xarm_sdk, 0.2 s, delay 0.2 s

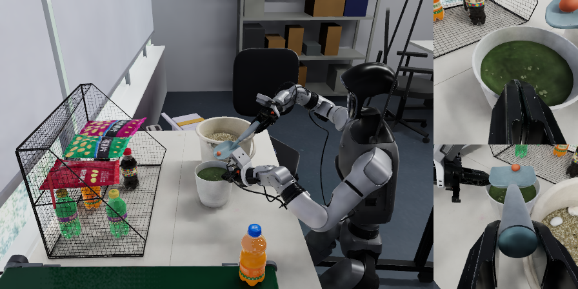R 315 -154 218, 61 67 -43, 74 -67 0, 24. L 401 6 126, 81 -45 -38, -48 -88 2, 0. Camera 307 948 746, 11 -88 -47, -99 -12 0
right.set_servo_cartesian([315.3, -154.4, 218.1, 179.8, -64.6, 48.0])
right.set_gripper_position(246)
left.set_servo_cartesian([400.9, 6.0, 126.2, 177.5, -67.8, -26.4])
left.set_gripper_position(0)

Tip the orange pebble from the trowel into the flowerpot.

right.set_servo_cartesian([325.1, -144.7, 203.4, 181.9, -51.3, 45.6])
right.set_gripper_position(0)
left.set_servo_cartesian([397.6, 9.4, 111.4, 178.6, -65.6, -27.3])
